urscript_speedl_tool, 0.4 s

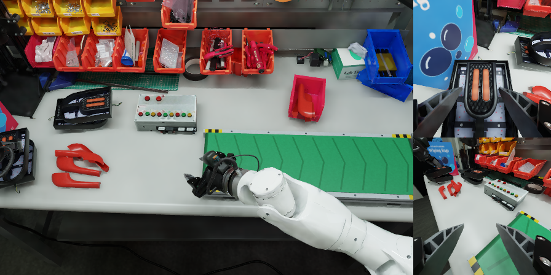R -62 866 480, -64 53 55, 65 0 76, 61. L -623 872 558, -13 81 58, 98 0 21, 68. Camera 965, -3 83 56, 100 4 0

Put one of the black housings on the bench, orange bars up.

speedl(in_tool([0.000, 0.000, 0.000, 0.00, 0.00, 0.00]), a=5) # right
rq_move(66) # right
speedl(in_tool([0.012, 0.002, -0.015, 0.00, 0.00, 0.00]), a=5) # left
rq_move(114) # left
